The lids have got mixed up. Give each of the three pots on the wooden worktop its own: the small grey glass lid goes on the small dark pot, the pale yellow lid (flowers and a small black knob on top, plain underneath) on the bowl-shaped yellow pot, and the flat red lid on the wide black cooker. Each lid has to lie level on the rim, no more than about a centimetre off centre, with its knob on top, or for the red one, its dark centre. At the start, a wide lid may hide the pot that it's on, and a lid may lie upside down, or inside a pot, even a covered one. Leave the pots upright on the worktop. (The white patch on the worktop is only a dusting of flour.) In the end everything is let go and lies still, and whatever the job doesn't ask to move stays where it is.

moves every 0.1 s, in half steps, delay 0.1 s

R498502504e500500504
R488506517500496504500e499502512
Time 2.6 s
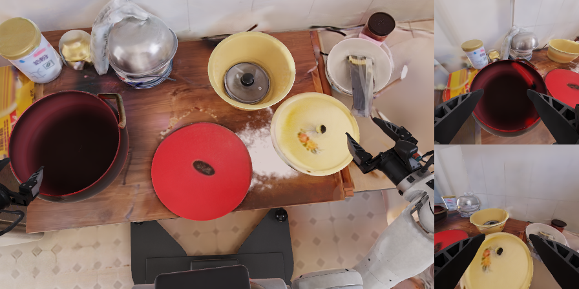C573 R589700323454530584588500548083e574721221 L387700299520560578597501475083e398691180

R473512537499492508500e499502528
R457518555499488512500e499502542
R439522569496484514500e498502552
R424526580494480513500e496500564
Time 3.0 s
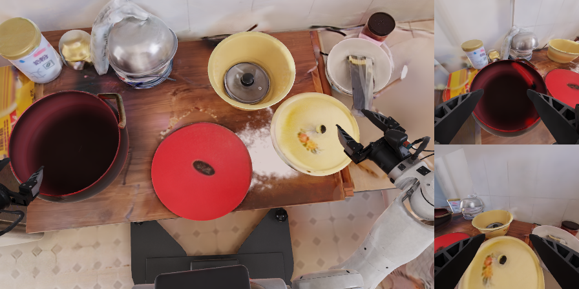C573 R584702330449528581585505552083e573721225 L387700299520560578597501475083e398691180

R407526588495476511500e495496574
R390528594493474509500e494490580
R376530592489472505500e496484586
R365532587488470501500e495478590
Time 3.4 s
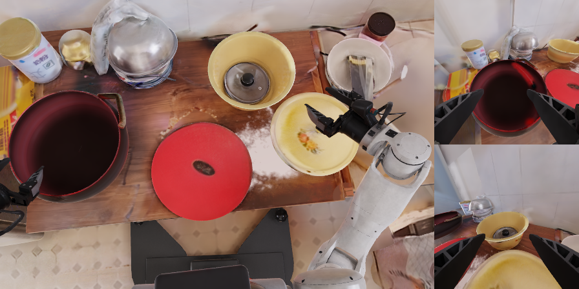C573 R563709349433527569574515566083e572720241 L387700299520560578597501475083e398691180

R362534580487470494500e493470592
R367540571486470486500e493464590
R376542560486472480500e496456588
R393546550487474474500e494452582
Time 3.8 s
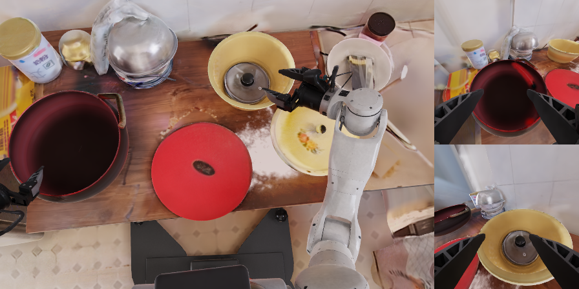C573 R536717364422538550560519578083e571714258 L387700299520560578597501475083e398691180

R414552542485478470500e495448578
R441554539488484466500e496444570
R468556534490488463500e497444562
R490552531492490463500e498444554
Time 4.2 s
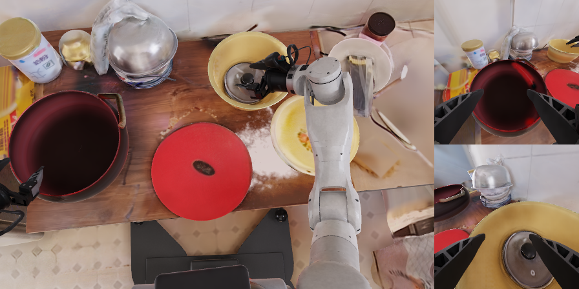C573 R521726372425555536552515584083e570705272 L387700299520560578597501475083e398691180

R511544529494494463500e496446548
R527538529494498465500e497450540
R535528526496500469500e498456532
R540520523497500473500e499464524
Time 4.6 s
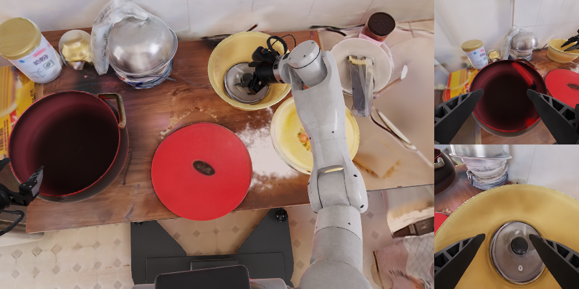C573 R522737378442576529551505586083e570694282 L387700299520560578597501475083e398691180

R532514516500502480500e500474516
R521506511499502488500e501486508
R510502503e500492504
hold
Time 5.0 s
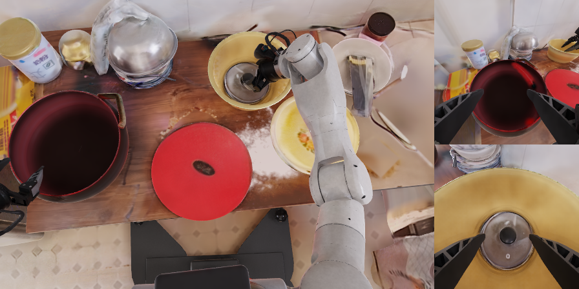C573 R528739381452583529552500585083e570689285 L387700299520560578597501475083e398691180

hold
hold
hold
R496512503500500502476
R493522505500500502476
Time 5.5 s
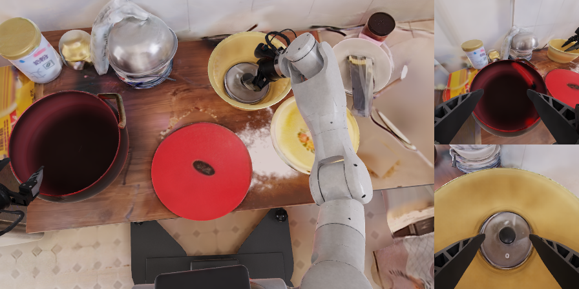C573 R528740381452583529552500585078e569689286 L387700299520560578597501475083e398691180

R491528507500500500487
R493526507
R493526507
R493528507
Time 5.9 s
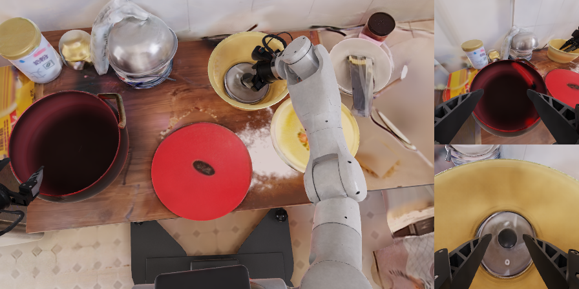C573 R526745383452583529552500586059e566689287 L387700299520560578597501475083e398691180

R493528507
R493526507
R498514504500500500460
R500504502500500500460
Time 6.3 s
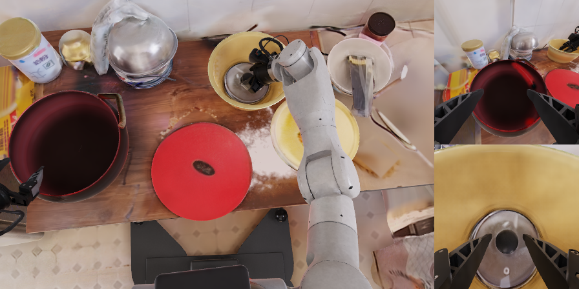C573 R525750384452583529552500586059e563688288 L387700299520560578597501475083e398691180

R500500502500500500460
R500500500500500500462
R500500500500500500462
R500500500500500500462
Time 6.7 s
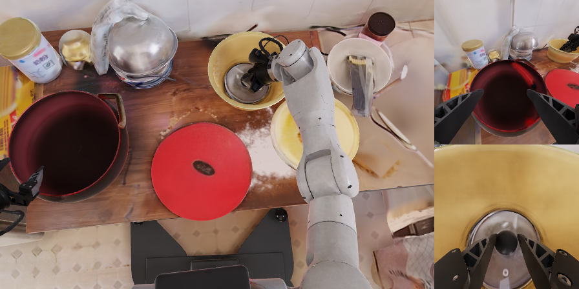C573 R525750384452583529552500586040e563688288 L387700299520560578597501475083e398691180

R500488500
R500476500
R500468502
R500472502
R500470502
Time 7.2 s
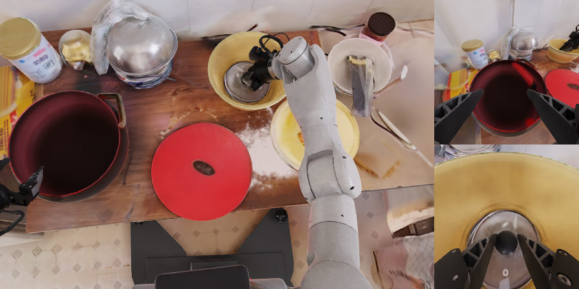C573 R525746384452583529552501586040e564688288 L387700299520560578597501475083e398691180

R500468502
R500466504
R500470504
R500470502
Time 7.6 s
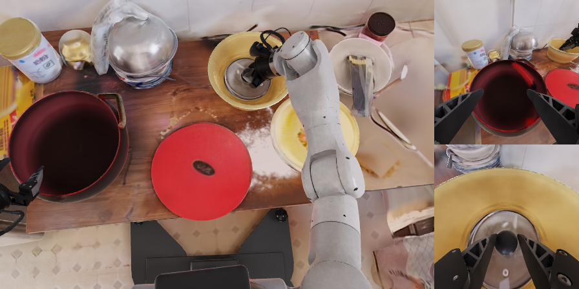C573 R525742384452583529552501586040e565687288 L387700299520560578597501475083e398691180

R500468502
R500466502
R500468502
R500470502
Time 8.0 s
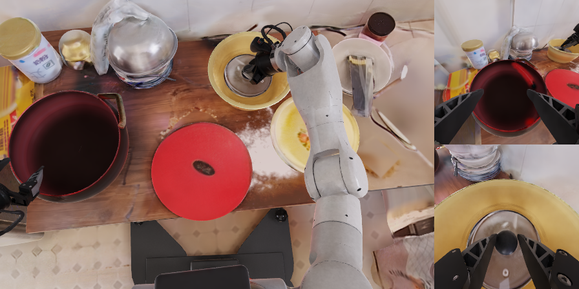C573 R525736384452583529552501586040e566686288 L387700299520560578597501475083e398691180

R500468502
R500466504
R500470504
R500470502
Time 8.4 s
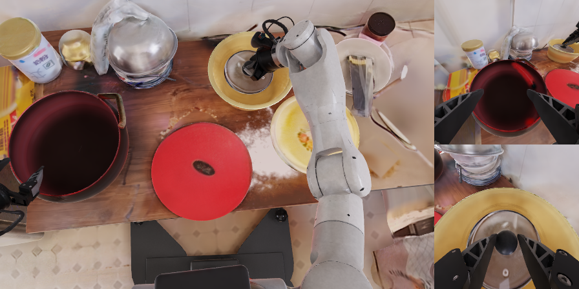C573 R525730384452583529552501586040e567684289 L387700299520560578597501475083e398691180

R500468500
R500464502
R500470502
R500470502
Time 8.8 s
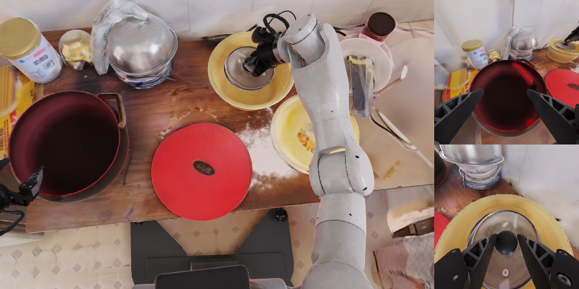C573 R524725384452583529552501586040e568682289 L387700299520560578597501475083e398691180

R500468502
R500464504
R500470502
R502482502e512486501
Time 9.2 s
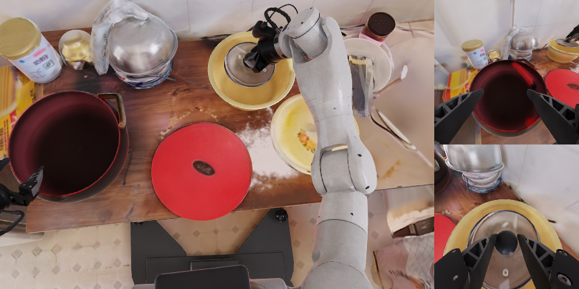C573 R524719384452583529552501586040e569680290 L387700299520560578597501475083e398691180

R502492502e512490499
R504498502
hold
hold
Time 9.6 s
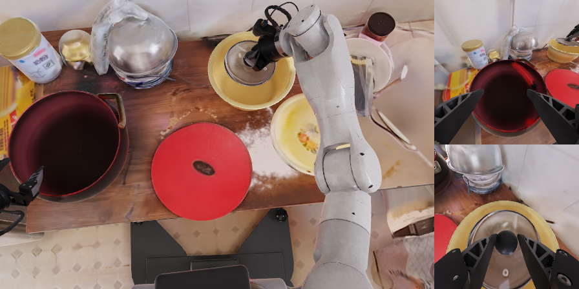C573 R524718384452583529551500586040e571678290 L387700299520560578597501475083e398691180

hold
R520498500500502498490e513498495
R576498503500508498490e540492489
R649496502500516498490e574482475
R710492493498524496490e600470460
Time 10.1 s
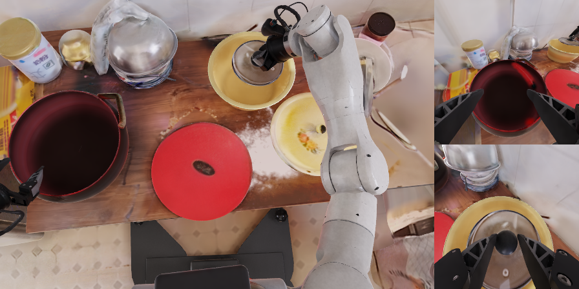C573 R530718384452583529553500585040e573678289 L387700299520560578597501475083e398691180

R746484477498530496490e612460443
R757474456500532498490e611456429
R751468439500534498490e600456419
R720466432502532500490e582460421
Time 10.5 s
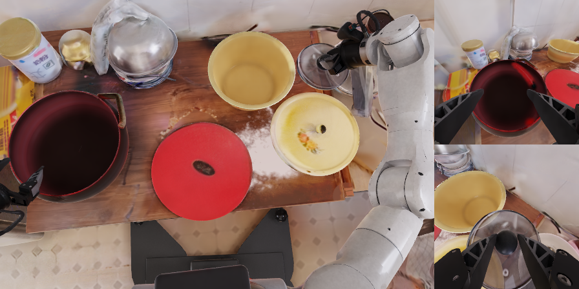C573 R583713378461583539571500571040e597670277 L387700299520560578597501475083e398691180

R665470437502524500490e558468432
R600482456500514500490e533480458
R536494482e512492483
R504500497
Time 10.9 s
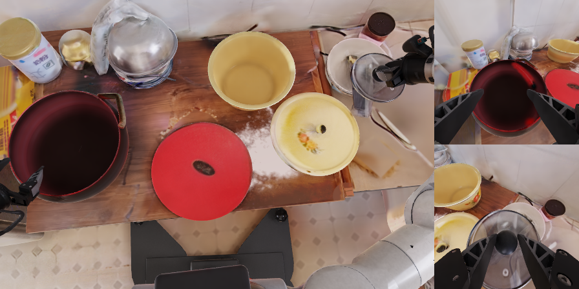C573 R613708367467583545580500559040e608664265 L387700299520560578597501475083e398691180

hold
hold
hold
L504502502e500502502
L511512509501502494500e503510506
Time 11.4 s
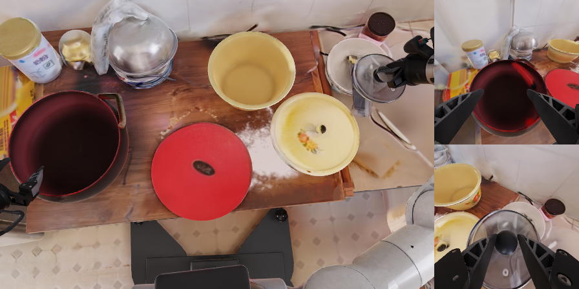C573 R613709367467583545580500559040e608663265 L387700299520560578597501475083e399691180

L526522517501504488500e506522515
L537532527502506484500e510532521
L554538539504510480500e513538530
L569542547505512476500e514544538
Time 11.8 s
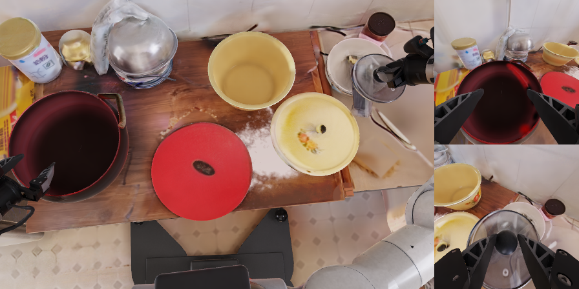C573 R613709367467583545580500559040e608663265 L394705304528557577595493471083e400696184

L588542555505516474500e516548548
L606536561505520474500e517548556
L621528565505522474500e519546563
L635520565507526477500e520542569
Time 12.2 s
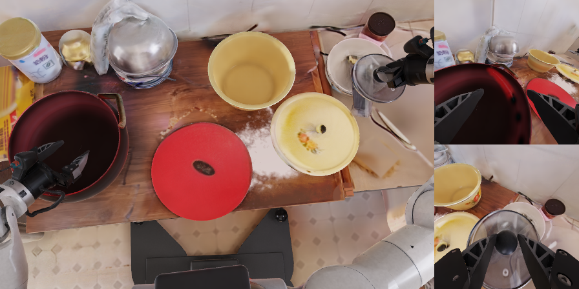C573 R613709367467583545580500559040e608663265 L414713315547547575588477459083e403705194

L646512560507528479500e519538573
L651504554506530483500e519530575
L652494546508530485500e519524577
L645490535507530489500e519518573
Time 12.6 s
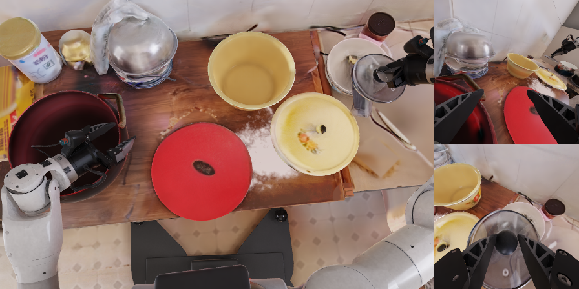C573 R613709367467583545580500559040e608663265 L444715327568536564574468441083e407712209

L632488524505528493500e516512568
L615486516505526495500e515506562
L595488511504522497500e512502550
L570492506504516498500e510500537
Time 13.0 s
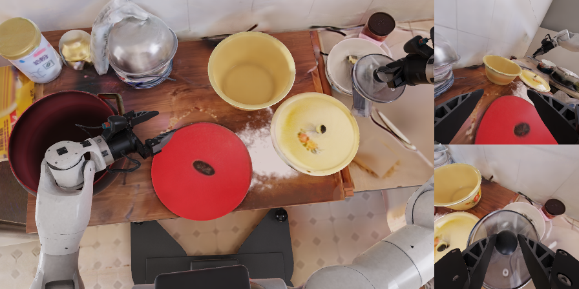C573 R613709367467583545580500559040e608663265 L468713331580530553560467427083e410714221

L540496503502508500500e506500521
L516500500e501500506
L504500500
hold
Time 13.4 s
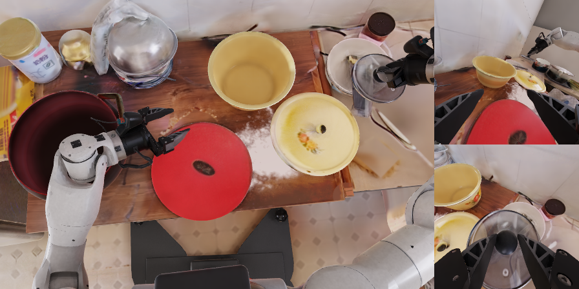C573 R613709367467583545580500559040e608663265 L477712332583529547555468423083e411715227

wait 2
L510502503e503502506
L533508514500504496500e515504522
L567512526499510494500e531508544
L603518534499514494500e546508566
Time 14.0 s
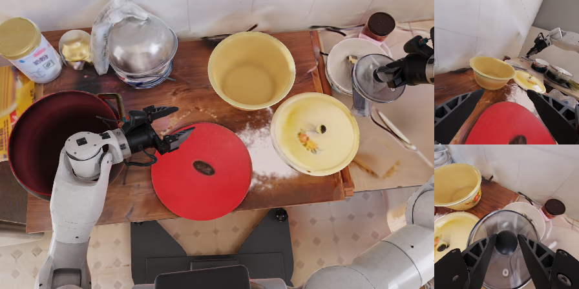C573 R613709367467583545580500559040e608663265 L483713334585527545553467422083e414715230

L639518537501518494500e559502582
L668522530500524500500e567492595
L687520518503528506500e576478604
L695516505509532513500e582466604
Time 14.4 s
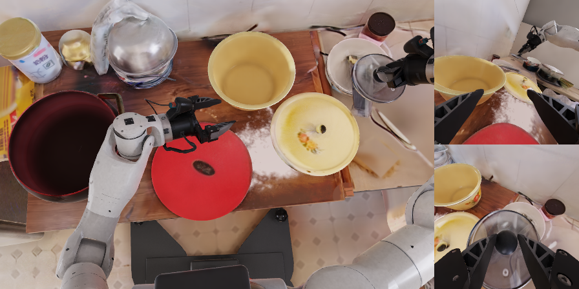C573 R613709367467583545580500559040e608663265 L513716340591525532539467414083e426714247

L688522490514532522500e585452599
L673526482517532528500e582442588
L646530477521528531500e578438576
L613530481522524531500e568438558
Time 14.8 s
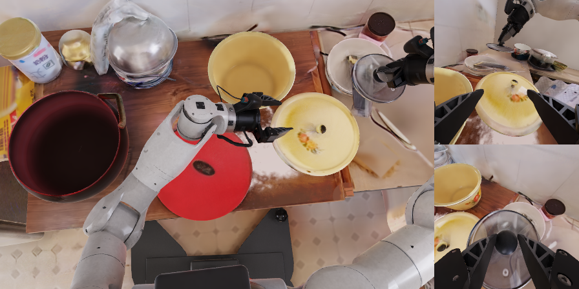C573 R613709367467583545580500559040e608663265 L552720337592537514522481404083e443705266

L582532488523518529500e557444545
L553524496519512522500e543456529
L526518501512508514500e526474517
L507508505503502504500e509488507
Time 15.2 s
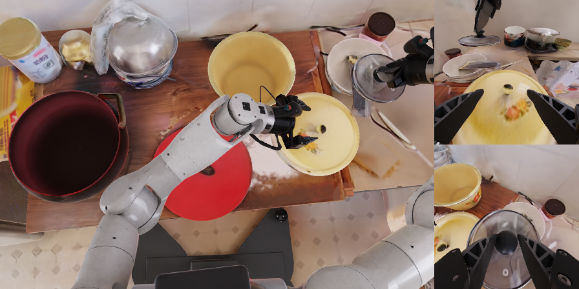C573 R613709367467583545580500559040e608663265 L568724334585551509512499401083e454695274

L500504502
hold
hold
hold
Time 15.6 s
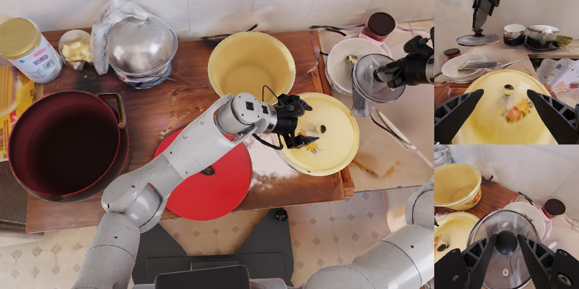C573 R613709367467583545580500559040e608663265 L569725334585552509511499401083e455694275

L508510501500500500464
L516518500500500500464
L520520498500500502477
L520522500500500502495
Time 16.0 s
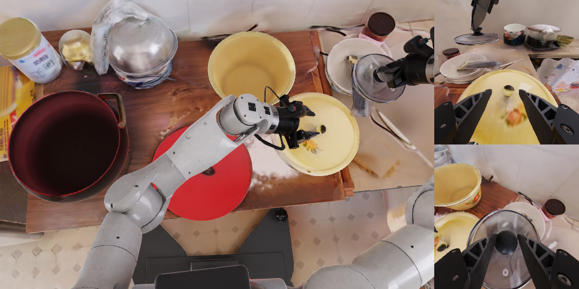C573 R613709367467583545580500559040e608663265 L571727334585552509511499401050e457694275

L520522500
L518522500
L520522500
L520522500
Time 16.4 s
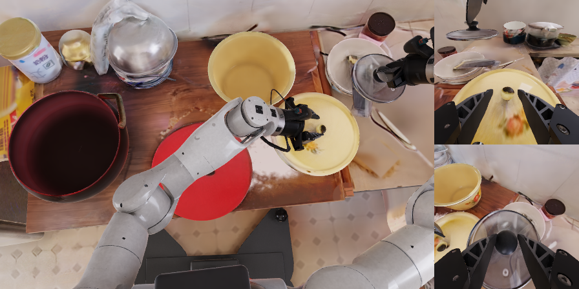C573 R613709367467583545580500559040e608663265 L574730334585552509511500401047e461693275

L518522500
L510514501500500500460
L502506500500500500460
L500502500500500500467
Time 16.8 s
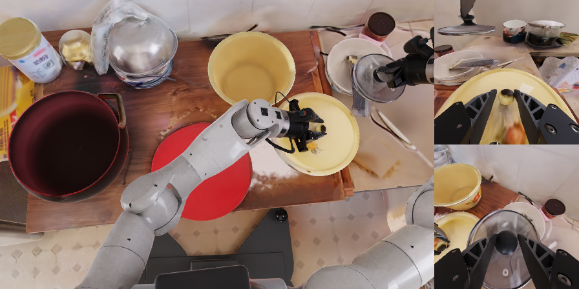C573 R613709367467583545580500559040e608663265 L578734334585552509511500401033e465692274

L500502500500500500472
L500502500500500500472
L500502500500500500472
L502490498
L505480495
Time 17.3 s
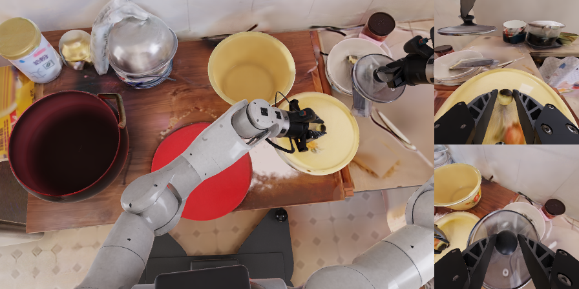C573 R613709367467583545580500559040e608663265 L578734334585552509511500401029e465692274

L509470491
L511462493
L511460493
L511460495
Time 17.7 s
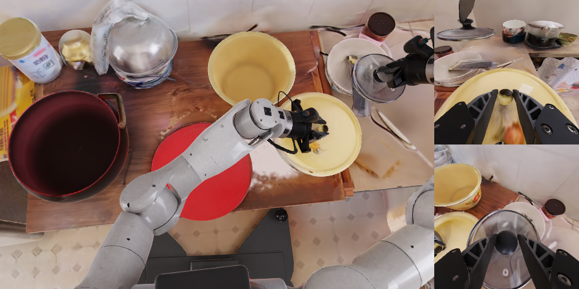C573 R613709367467583545580500559040e608663265 L578731333584553509511499401029e465692274

L511462495e493484511
L511460495e493484511
L504464497
L502464498
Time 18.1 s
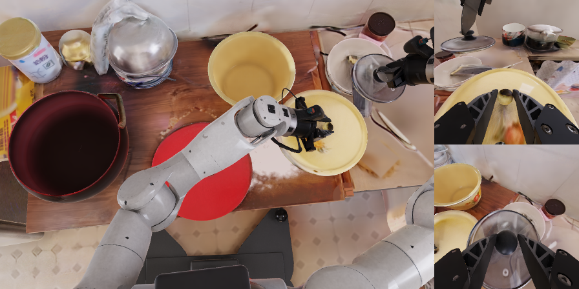C573 R613709367467583545580500559040e608663265 L580724332584553509511499401029e464690276

L500460504
L502468502
L500470500
L500466500
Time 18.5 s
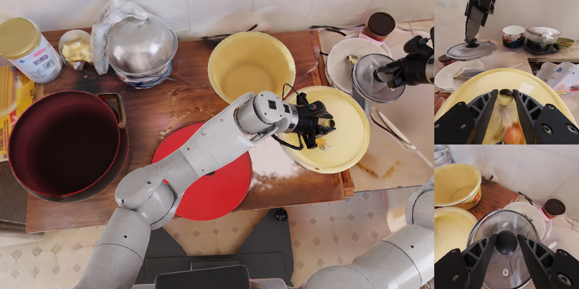C573 R613709367467583545580500559040e608663265 L579720333584553509512499401029e463688277

L500458502
L502470500
L502484498
L502490498
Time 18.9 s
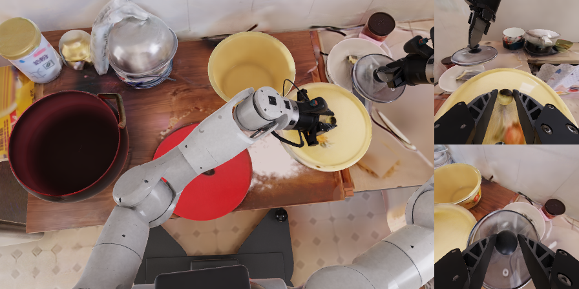C573 R613709367467583545580500559040e608663265 L579715333584553510511500401029e463687278

L502490498
L504490498
L504490498
L502492498
L502494498
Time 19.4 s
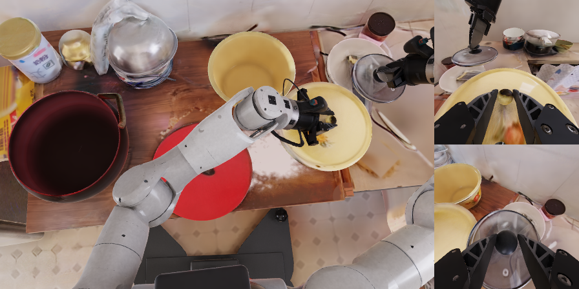C573 R613709367467583545580500559040e608663265 L579715333584553509511500401029e463687278

hold
hold
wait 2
L478500536500492500490e492500501
L418496617502468500490e473498507
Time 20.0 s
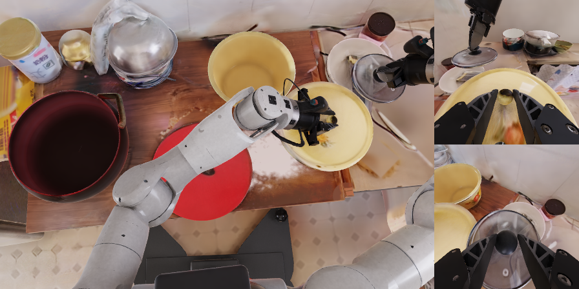C573 R613709367467583545580500559040e608663265 L579714334585552510512499401029e461687278

L337494704502442500490e450496510
L279498733500430502490e441494509
L277500697498438502490e447494508
L343500620498458500490e463496504
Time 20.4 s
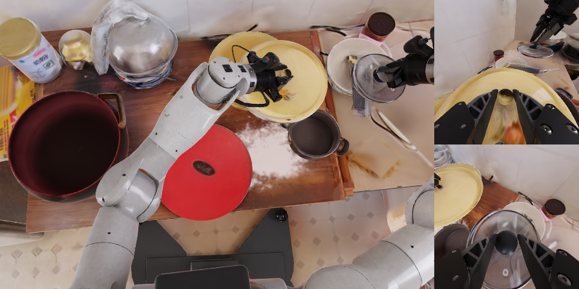C573 R613709367467583545580500559040e608663265 L545712372574552541548500413029e454686280

L432500546498482500490e484500500
L489502505
hold
hold
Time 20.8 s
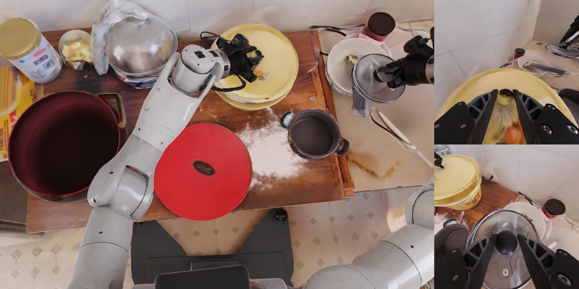C573 R613709367467583545580500559040e608663265 L531712382569553550559500420029e450685280

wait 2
L500512500
L500524500
L498532498
L498530498
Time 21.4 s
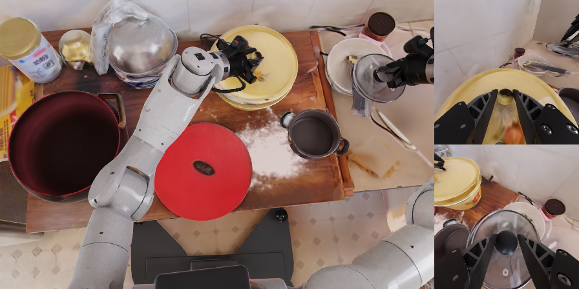C573 R613709367467583545580500559040e608663265 L531714382569552550559499420029e450686280

L498522500
L498514500
L500512500
L500512500
